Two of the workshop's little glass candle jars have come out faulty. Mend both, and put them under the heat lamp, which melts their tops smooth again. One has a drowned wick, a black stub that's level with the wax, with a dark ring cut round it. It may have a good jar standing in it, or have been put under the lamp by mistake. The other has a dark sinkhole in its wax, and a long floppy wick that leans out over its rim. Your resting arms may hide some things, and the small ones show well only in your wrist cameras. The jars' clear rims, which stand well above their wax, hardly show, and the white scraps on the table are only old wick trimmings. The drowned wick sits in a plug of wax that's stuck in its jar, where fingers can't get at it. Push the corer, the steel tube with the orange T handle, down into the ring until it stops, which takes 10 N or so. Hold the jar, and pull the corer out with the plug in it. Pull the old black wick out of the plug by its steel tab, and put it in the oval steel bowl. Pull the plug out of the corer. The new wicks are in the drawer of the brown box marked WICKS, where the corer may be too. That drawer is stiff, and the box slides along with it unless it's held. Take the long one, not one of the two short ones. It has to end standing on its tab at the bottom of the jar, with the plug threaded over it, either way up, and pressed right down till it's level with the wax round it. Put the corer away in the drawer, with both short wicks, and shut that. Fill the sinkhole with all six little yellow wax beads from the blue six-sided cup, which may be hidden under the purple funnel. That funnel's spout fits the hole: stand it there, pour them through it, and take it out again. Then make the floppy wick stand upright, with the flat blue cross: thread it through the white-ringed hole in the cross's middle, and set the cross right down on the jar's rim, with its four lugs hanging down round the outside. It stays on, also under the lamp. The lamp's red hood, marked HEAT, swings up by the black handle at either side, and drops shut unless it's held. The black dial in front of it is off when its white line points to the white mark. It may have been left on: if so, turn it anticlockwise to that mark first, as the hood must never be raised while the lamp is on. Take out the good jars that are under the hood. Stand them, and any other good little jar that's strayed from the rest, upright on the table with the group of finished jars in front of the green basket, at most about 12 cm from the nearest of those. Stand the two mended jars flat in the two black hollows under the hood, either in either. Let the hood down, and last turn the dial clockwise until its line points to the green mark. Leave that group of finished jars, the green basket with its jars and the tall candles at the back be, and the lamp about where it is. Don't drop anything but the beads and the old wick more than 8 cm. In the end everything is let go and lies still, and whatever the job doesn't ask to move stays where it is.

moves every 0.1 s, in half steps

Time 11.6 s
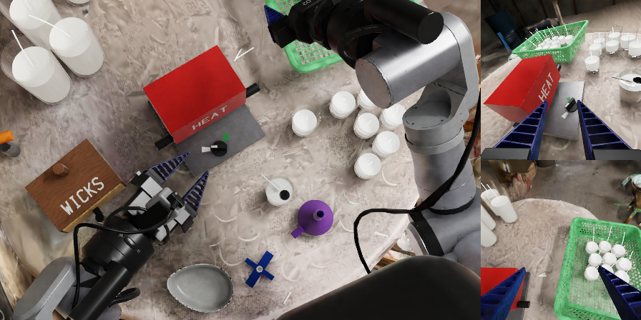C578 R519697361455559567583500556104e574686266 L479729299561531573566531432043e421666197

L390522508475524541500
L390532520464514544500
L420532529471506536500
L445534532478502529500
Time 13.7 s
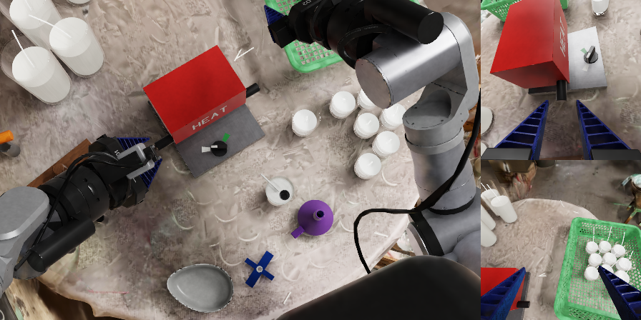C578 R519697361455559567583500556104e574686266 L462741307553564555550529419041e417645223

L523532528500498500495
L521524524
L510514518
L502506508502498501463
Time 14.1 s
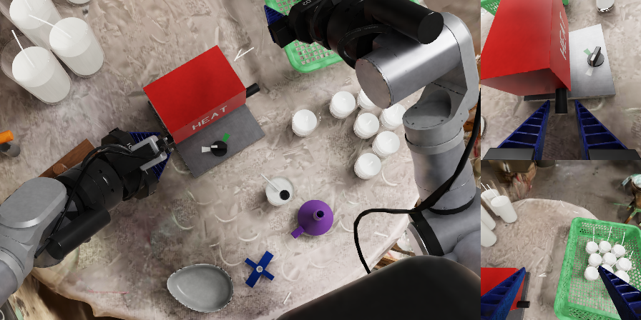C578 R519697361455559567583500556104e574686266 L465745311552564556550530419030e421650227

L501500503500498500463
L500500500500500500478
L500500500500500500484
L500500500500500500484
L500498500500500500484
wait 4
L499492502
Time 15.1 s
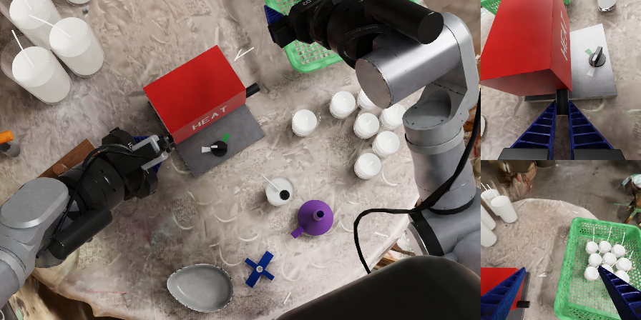C578 R519697361455559567583500556104e574686266 L465745311552564556551530419017e421650227

L498484503
L495468509
L492456514
L488454521
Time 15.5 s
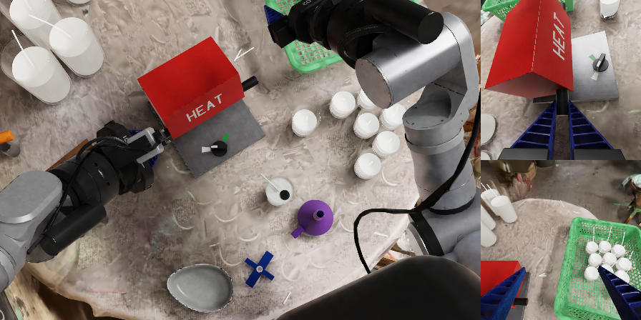C578 R519697361455559567583500556104e574686266 L464739313552565556551530419017e419644228

L485454526
L480456533
L477460538
L475466541
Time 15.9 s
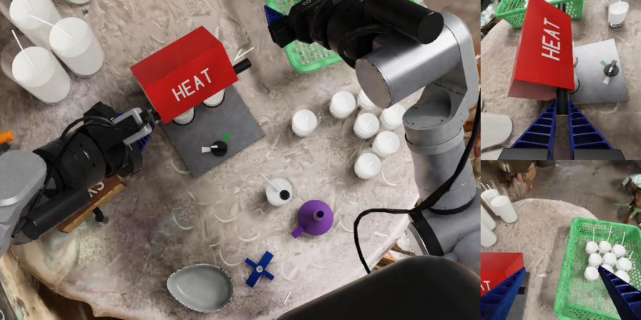C578 R519697361455559567583500556104e574686266 L461731318552565556550529419017e420639231

L471470543
L469478547
L468484549
L477492538
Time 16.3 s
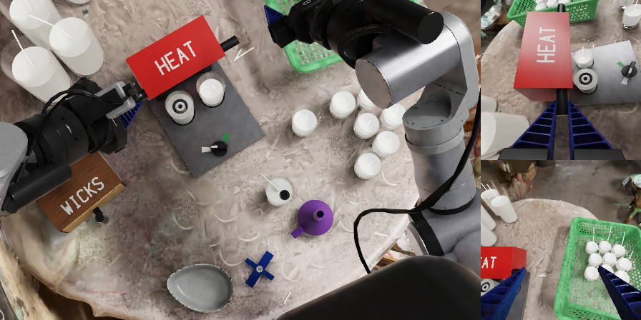C578 R519697361455559567583500556104e574686266 L455727327552564556550530419017e424639236

L485498526e514520508
L493500512e504516500
L497498505
hold
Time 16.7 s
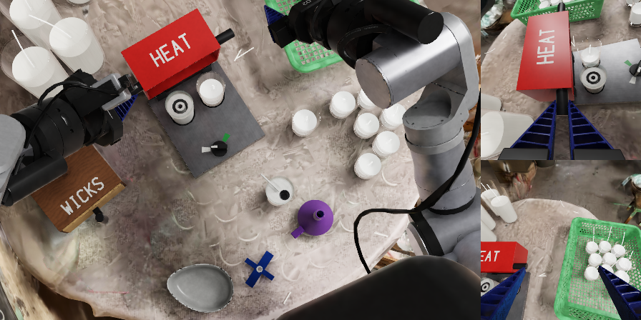C578 R519697361455559567583500556104e574686266 L454726330552565556550530419017e425640237

hold
R495512492491496499493
R492524486484494500493
R475548468481484496485e529490522
R457570448480472495488e536490517
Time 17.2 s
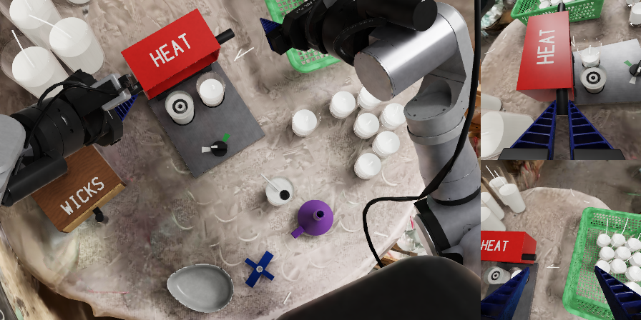C578 R514704356450566555578506563090e576685269 L454726330552564556550530419017e425641237

R450580435486464489485
R447578433490462485490
R440578436492460479488
R437580441493458477492e493480535
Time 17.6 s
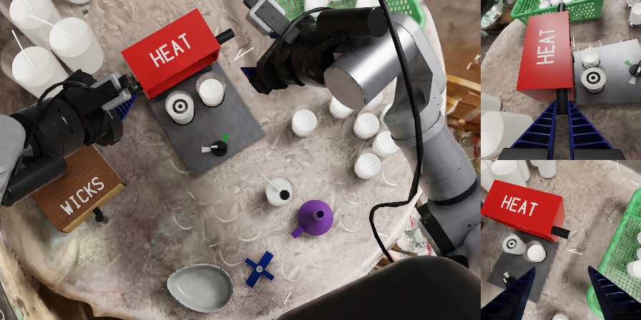C578 R502720342446576535557503582074e576683271 L454726330552564556550530419017e425641237

R433578453490458473495e473468552
R438582463490460466500
R449560476489472475500
R465540484491482483500
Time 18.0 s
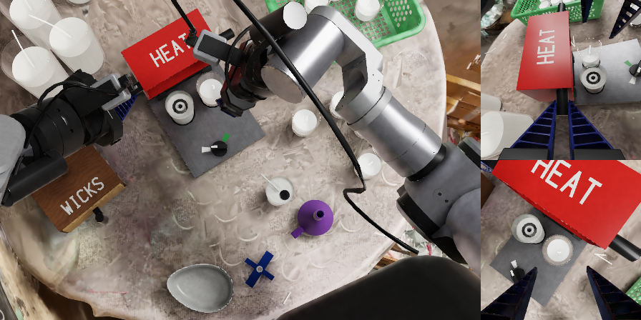C578 R491734335455588517536500593071e567677279 L454726330552564556550530419017e425641237

R487520494498492492500
R495506497e501492510
Re508494510
hold
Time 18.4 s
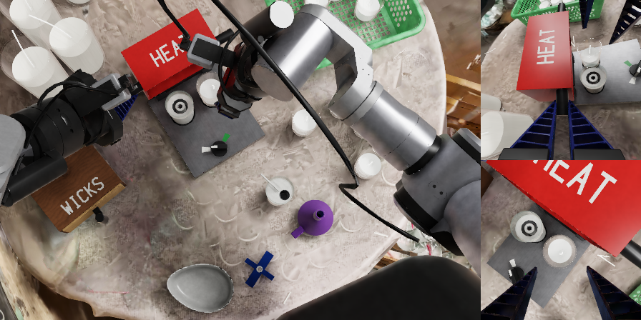C578 R490736335457589515534500594071e566675281 L454726330552564556550530419017e425641237

hold
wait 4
R495506501
R490512501
R483526501498500499490
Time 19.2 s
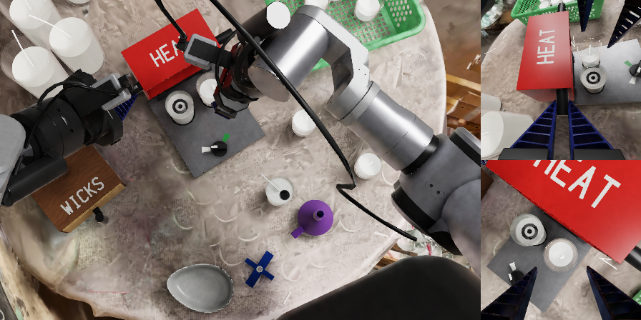C578 R488738335456589515534500594069e565675282 L454726330552564556550530419017e425641237

R478538505498498499490
R481542505500498500495e482486510
R486542503e487486511
R493530503
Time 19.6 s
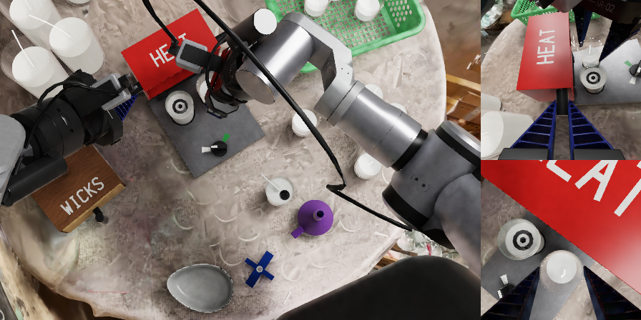C578 R485745336456588515533500594062e561673283 L454726330552564556550530419017e425641237

R495518501
R496508500500500500460
R498504499498500499460
R498502499500500500460
